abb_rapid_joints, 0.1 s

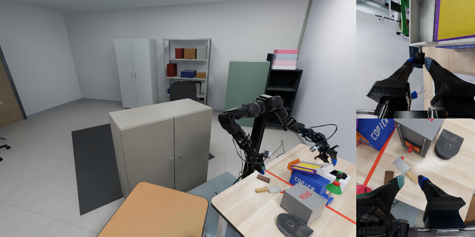R joints 22 90 -84 118 69 -17 6, 205 -221 150, 60 25 -76, 38 -92 0, 30. L joints -30 -35 30 69 46 -23 -28, 428 117 198, 67 -61 -42, -49 6 -87, 21. Camera 590 -1112 843, -76 52 -39, 56 83 0
T_ROB_R: MoveAbsJ [21.9,90.4,-84.1,117.9,68.6,-16.7,6.3], vmax, fine, tool0;
T_ROB_R: g_MoveTo 30.3;
T_ROB_L: MoveAbsJ [-29.9,-34.8,29.5,68.9,46.2,-22.6,-27.9], vmax, fine, tool0;
T_ROB_L: g_MoveTo 21.4;

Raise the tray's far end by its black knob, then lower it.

T_ROB_L: MoveAbsJ [-31.7,-32.1,31.2,62.1,47.9,-19.3,-29.4], vmax, fine, tool0;
T_ROB_L: g_MoveTo 15.1;
